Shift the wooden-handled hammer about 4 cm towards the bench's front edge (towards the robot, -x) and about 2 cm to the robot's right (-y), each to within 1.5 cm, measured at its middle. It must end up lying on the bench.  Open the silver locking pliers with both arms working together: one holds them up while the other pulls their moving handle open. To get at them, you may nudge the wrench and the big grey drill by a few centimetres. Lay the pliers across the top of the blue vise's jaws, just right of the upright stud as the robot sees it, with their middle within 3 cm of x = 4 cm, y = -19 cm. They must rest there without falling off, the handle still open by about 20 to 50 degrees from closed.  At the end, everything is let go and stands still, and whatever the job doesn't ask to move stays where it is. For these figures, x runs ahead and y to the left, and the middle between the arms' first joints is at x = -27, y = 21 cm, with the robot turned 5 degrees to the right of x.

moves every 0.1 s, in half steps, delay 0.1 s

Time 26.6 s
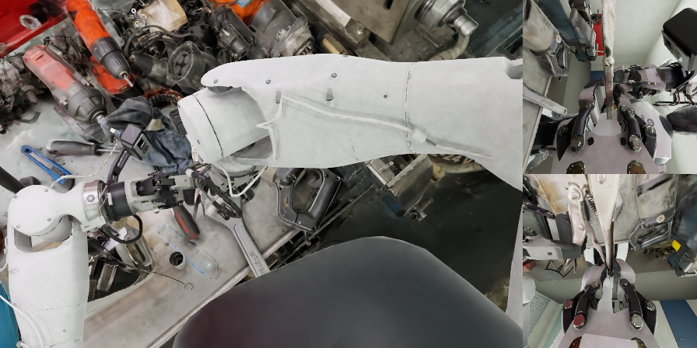C571 R487677305497600499586503551011e559582290 L475676309597498525499400498013e427681216

hold
R500500500498500499514
R500500500498500499513
R500502500500502500511
L502496501
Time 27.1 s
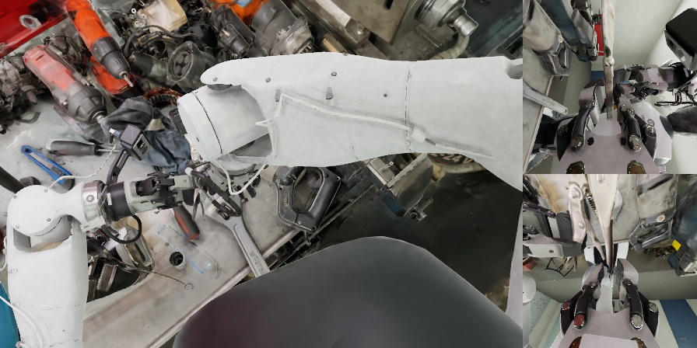C571 R487677306497600499586504551022e559582290 L474677309597499525499400498013e427681216

L503496499
L502496501
hold
R501504498501498498500
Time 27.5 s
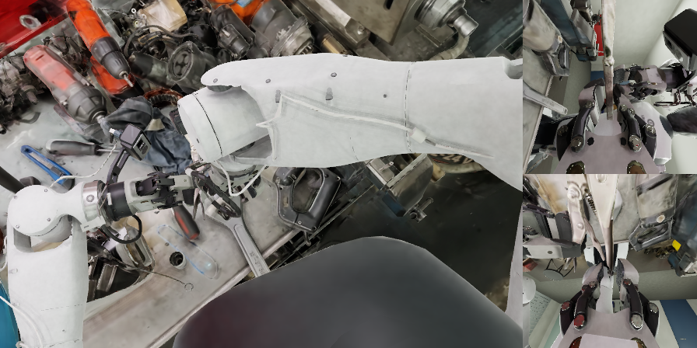C571 R487677305497600498586504551023e559582290 L474676309597499525499400498013e427681216

R504508497502498496500
R505512496503498495500
R505516496504498493500e476488482
R503512499503498495500e475486479
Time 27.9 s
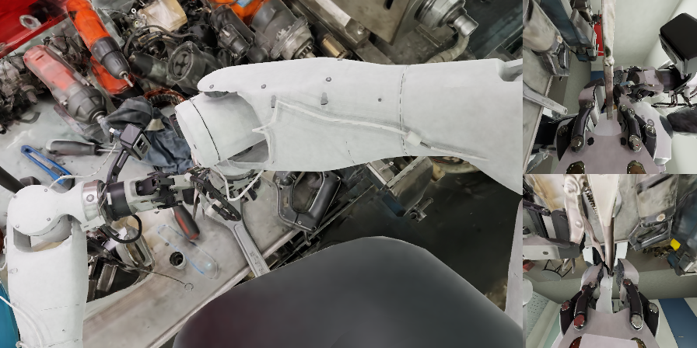C571 R488679304500600499586501552023e557582289 L474676309597499525499400498013e427681216

R503504504504498497477
R500498504502500501477
R499498502500500500488
R499500502500500500489
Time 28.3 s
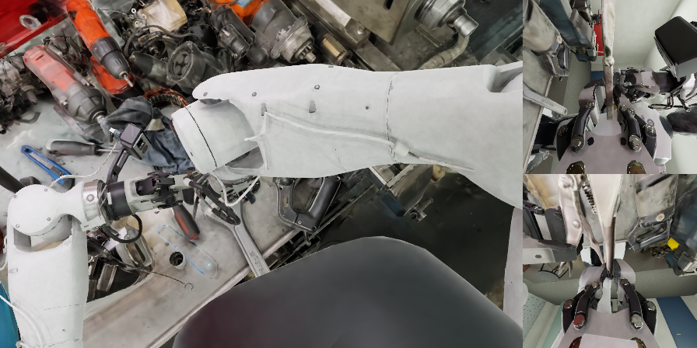C571 R488680304501600500585499552011e555581287 L474676309597499525499400498013e427681216

R499500502500500500489
R499500502502500501489
hold
hold
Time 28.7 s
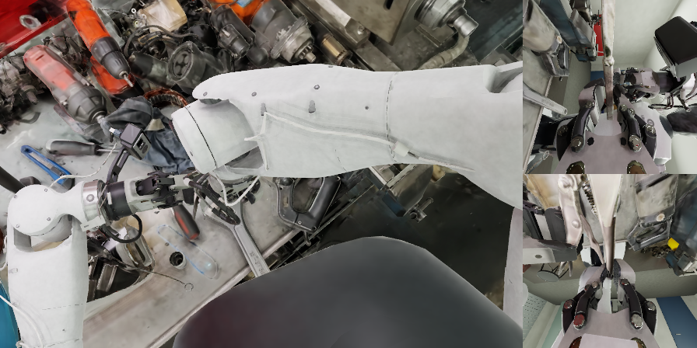C571 R488680304501600500585499552011e555581287 L474676309597499525499400498013e427681216

hold
hold
L501500498500500500523
L501500498500500500523
L501500498500500500520
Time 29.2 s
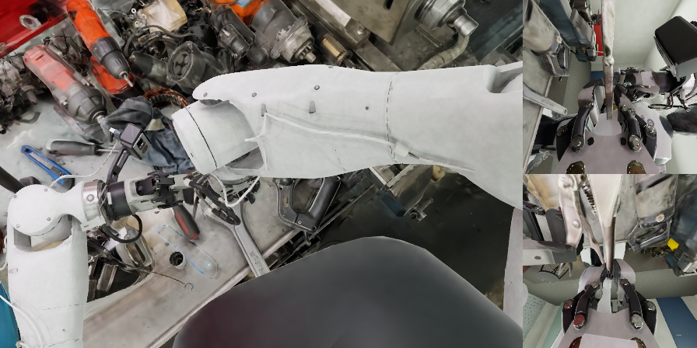C571 R488680305501600501585499552011e555581287 L475676309597498525499400497031e427681216

L498504499499500502505
L498504499
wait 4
L478502495
L458500489
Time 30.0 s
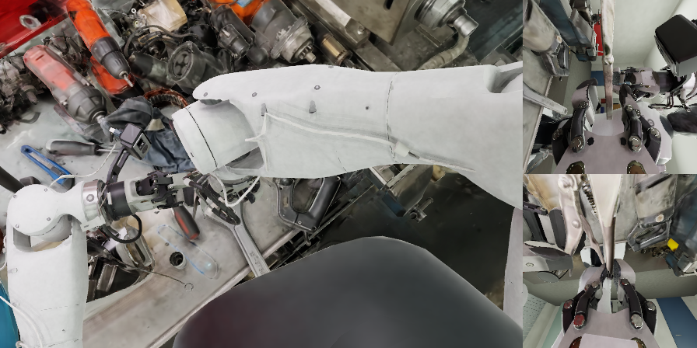C571 R488680305501600501585499552011e556580287 L472676308597499524499400498035e425680215

R514498508 L442486482
R526498514 L439474474
R522500514e509488491 L459480480e451472478
R539494512e523482487 L483492493
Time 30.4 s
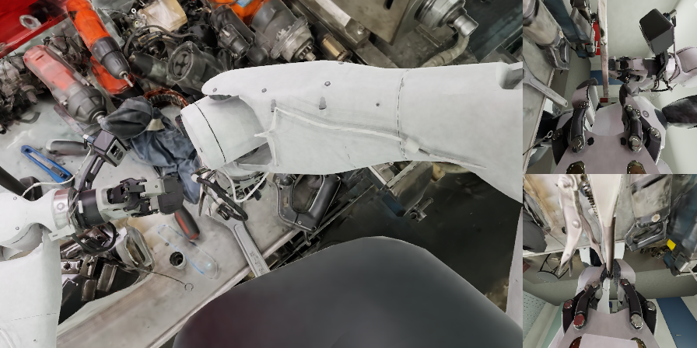C571 R491680306500600500585500552011e559579287 L463672304597498525499400498035e419677212

R560488515
R553488515
R550486509 Le474478497
R561480506 Le469474494
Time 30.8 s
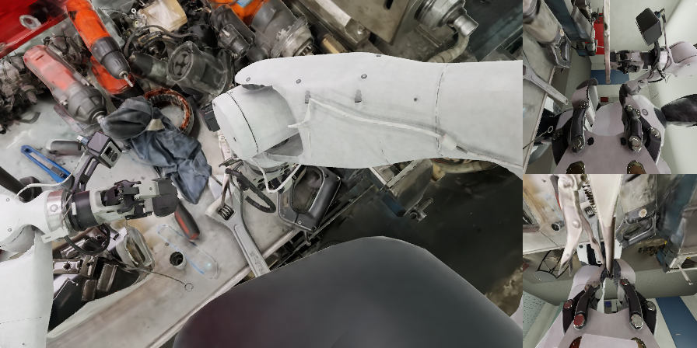C571 R501677308501600501585499552011e566576285 L463672304597498525498400497035e416675211

R572478510 L498506499
R572480510
R572484510500498500490
R573486508e572502489 Le474476497
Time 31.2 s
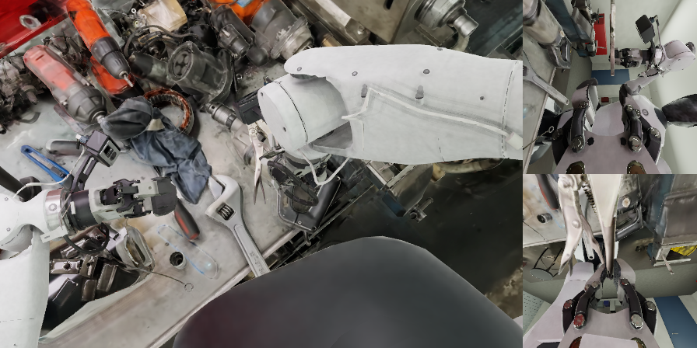C571 R515674310501600501585499553011e578574282 L463673304597499525500400498035e413673211

R574490511500496500490e574506490 Le471472495
R573494508499494502490 L497504501
R573496508499492502490
R574498511500492500490
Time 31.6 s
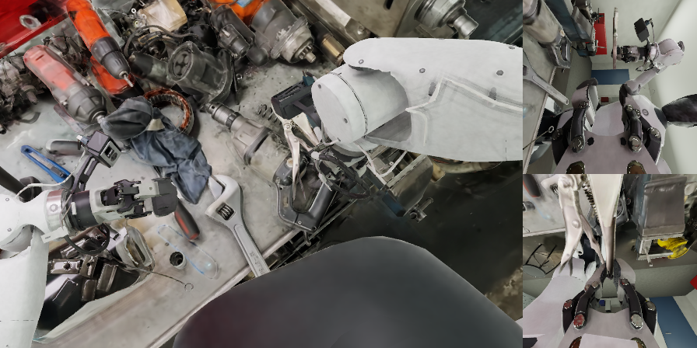C571 R530672312500600501582499557011e592575279 L463673304597500525500400498035e410670210

R574500511500494500490 Le480478498
R574500511499494502490 Le479476497
R575500509499492502490e569524478 L498506499
R574500511500492500490e567528477
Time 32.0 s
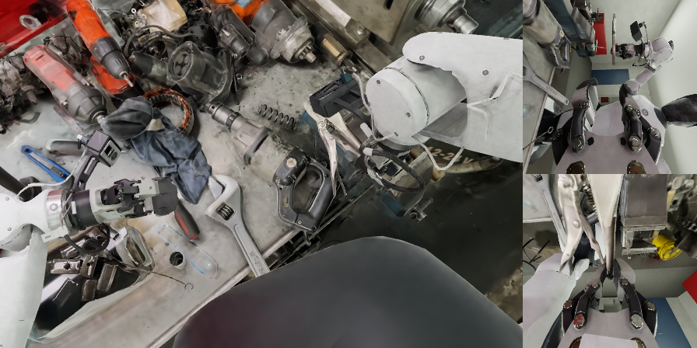C571 R545672314501600501579499562011e604577274 L463673304597499525500400498035e409668210

R570500509499494502490
R572500510501494503490
R574500511502494501490 Le484480500
R573500508500494500490 Le484478500
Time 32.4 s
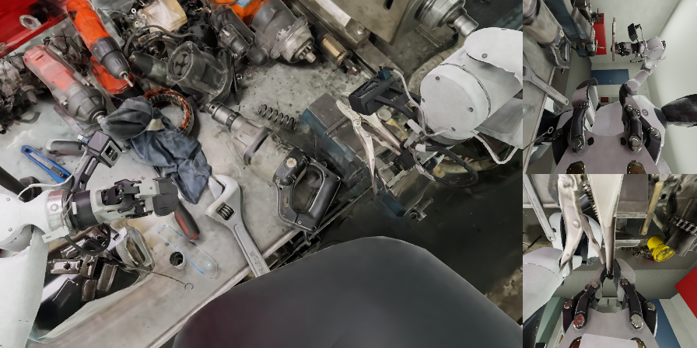C571 R560672316500600501575499566011e616582268 L463672304597498525499400498035e408667210

R573504508499492502490
R574506511499492502490
R563506509499494502490e515498467
R543524505e502492480
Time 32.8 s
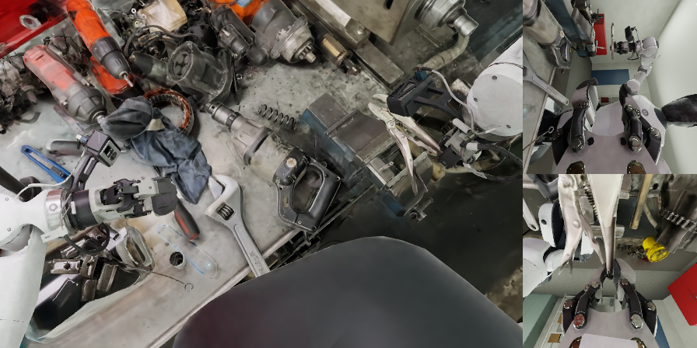C571 R574673318499600500570501571011e622586263 L463673304597499525500400498035e406665210

R530540503 Le487482502
R518538496 Le486480501
R507532495
R500530496
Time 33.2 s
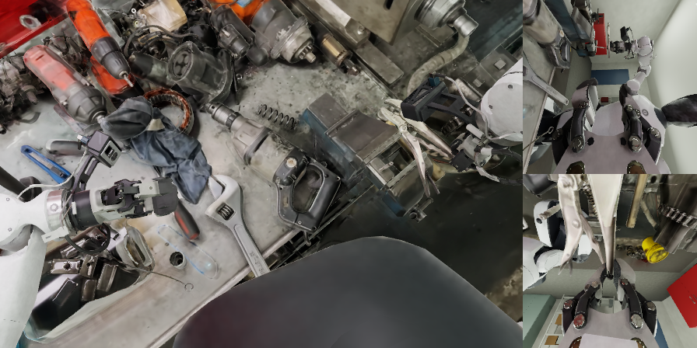C571 R577679318499600501571500571011e623586262 L463673304597499525500400498035e405663211

R500530496
R500524496
R500520496
R499518497 Le490484501
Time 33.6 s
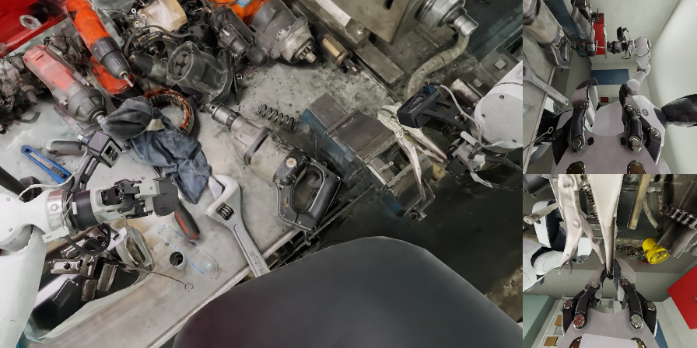C571 R577684318499600501571500571011e623587263 L463673304597499525500400498035e405663211

R499516497 Le489482503
R499516497
R501516498
R501510498
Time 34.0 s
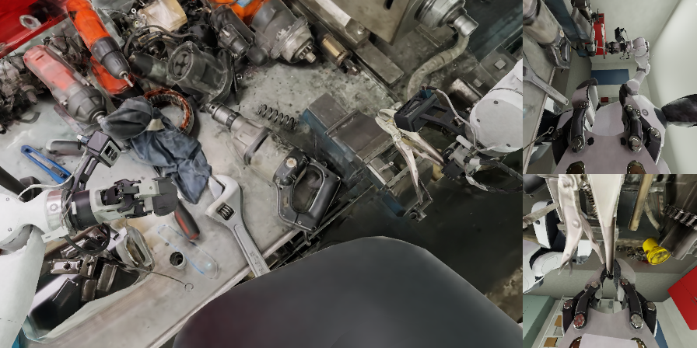C571 R577687317499600501571500571011e623588265 L463673304597499525500400498035e404661211

R501506498
hold
hold
hold
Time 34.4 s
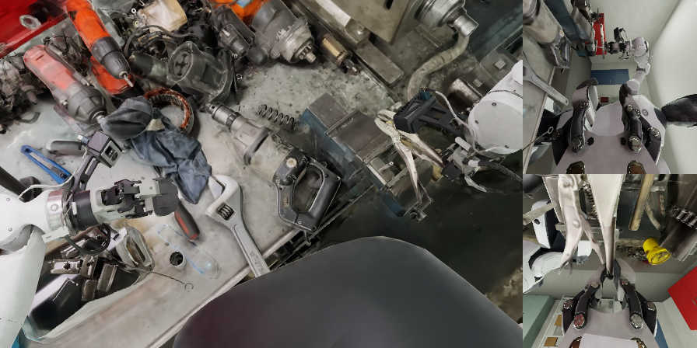C571 R577687317499600500571500571011e623588265 L463673304597499525500400498035e404661211

hold
hold
R501512498
R500520496
R499522493
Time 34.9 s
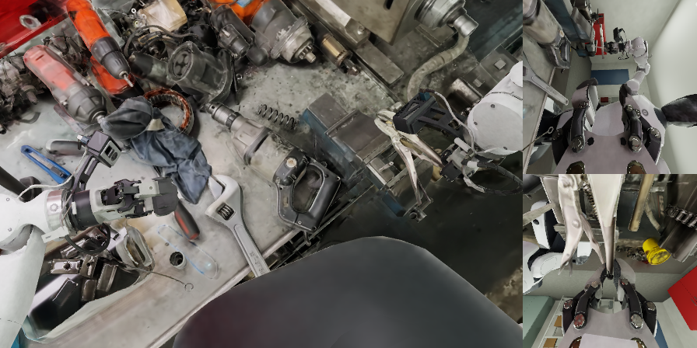C571 R577689317499600501571500571011e623588266 L463673304597499525500400498035e404661211

R499514497
R499510497
R498512499
R498512499
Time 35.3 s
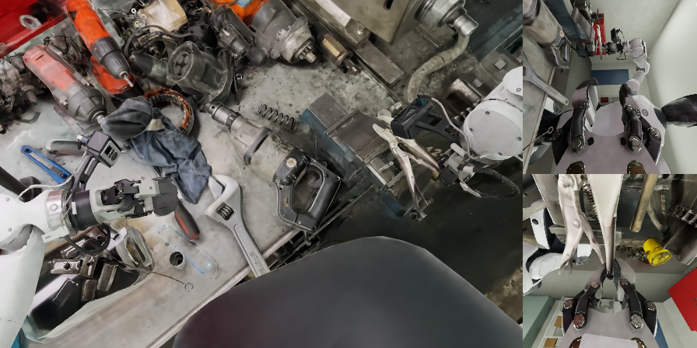C571 R577692317499600501571500571011e623589267 L463673304597499525500400498035e404661211

R501514498
R500514500
R501510498
R500504500
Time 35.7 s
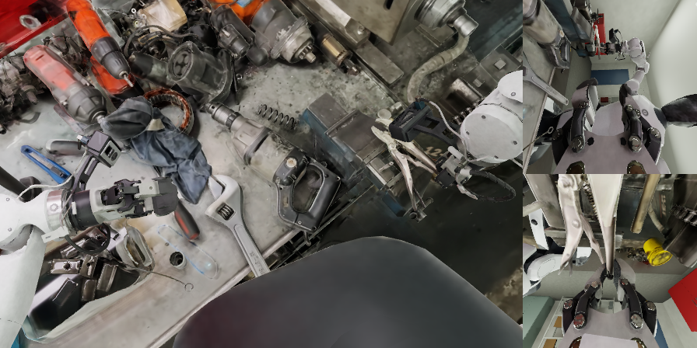C571 R577694316499600500571500571011e623590268 L463673304597499525500400498035e404661211

hold
hold
hold
R500500500502500501515
R500500500500500500515
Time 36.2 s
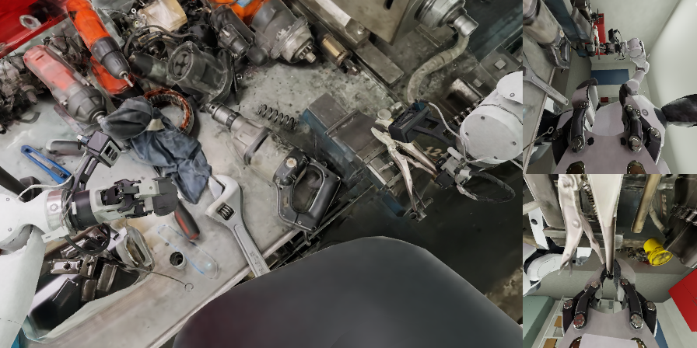C571 R577694317499600501571500571012e623590268 L463673304597499525500400498035e404661211

R501500498500500500513
hold
hold
hold
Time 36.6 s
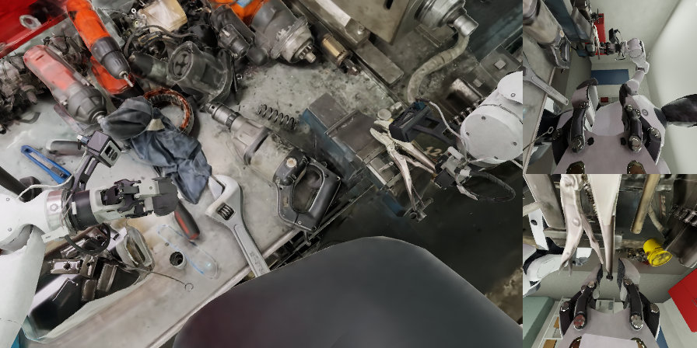C571 R577694317499600501571500571025e624590267 L463673304597499525500400498035e404661211

hold
R502474496
R503448495
R507434499
R511436504
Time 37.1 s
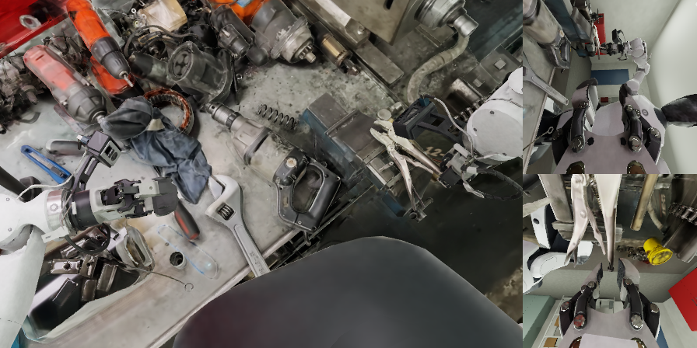C571 R578687315499600500570501571025e624588262 L463673304597499525500400498035e404661211

R520436518512500511500
R527434530522500521500
R532434538528502524500
R534434539528502524500
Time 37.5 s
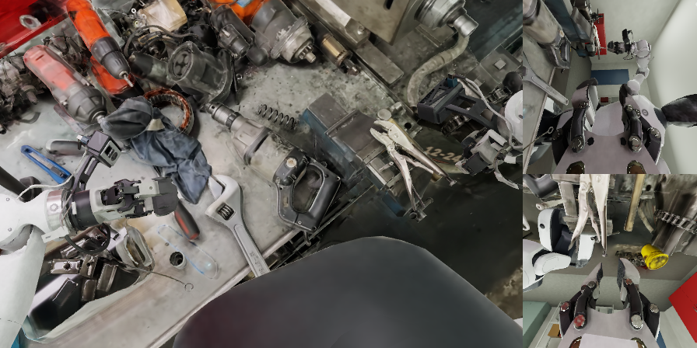C571 R582674320487598511570501572025e627587251 L463673304597499525500400498035e404661211

R524460527517502514500
R512484511507502504500
hold
hold
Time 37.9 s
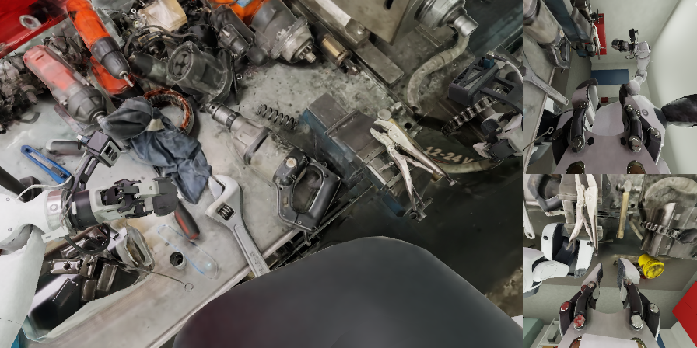C571 R584669323481596519570500571025e630588244 L463673304597499525500400498035e404661211

hold
hold
hold
hold
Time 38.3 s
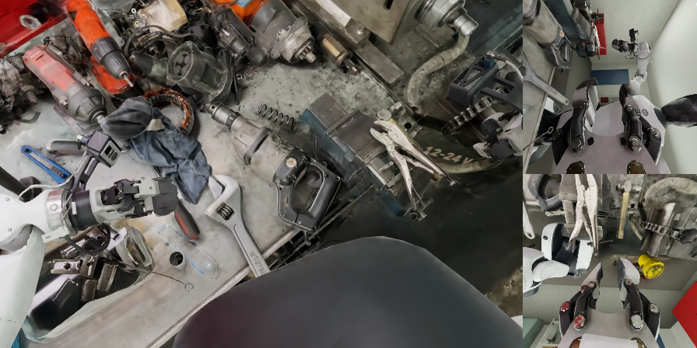C571 R584669323481596519570500571025e630588243 L463673304597499525500400498035e404661211

hold
hold
hold
hold
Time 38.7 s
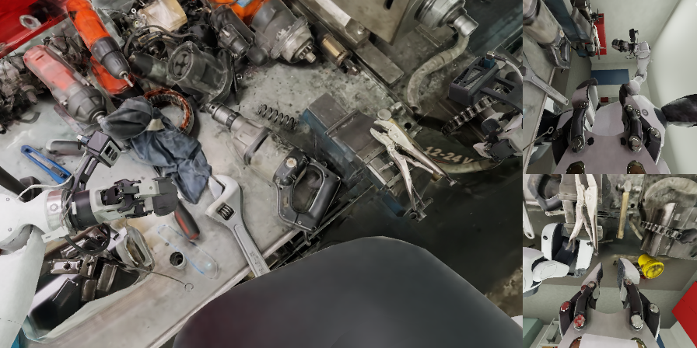C571 R584669323481596519570500571025e630588243 L463673304597499525500400498035e404661211

hold
hold
hold
hold
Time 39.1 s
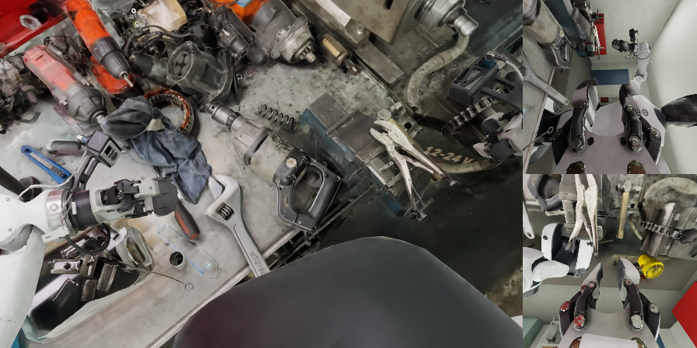C571 R584669323481596519570500571025e630588243 L463673304597499525500400498035e404661211

done
